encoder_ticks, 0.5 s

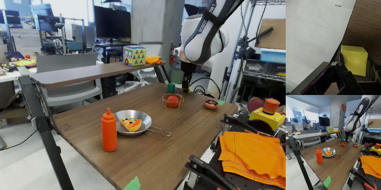R joints -11 46 -16 -105 -15 162 -27, 611 -320 23, 10 -32 -94, -32 89 -33, 37. Camera 262 423 293, 61 -70 -38, -74 -67 6
1922,2572,1871,858,1876,3895,1745,37

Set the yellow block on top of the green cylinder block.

1934,2472,1875,812,1875,3845,1739,0
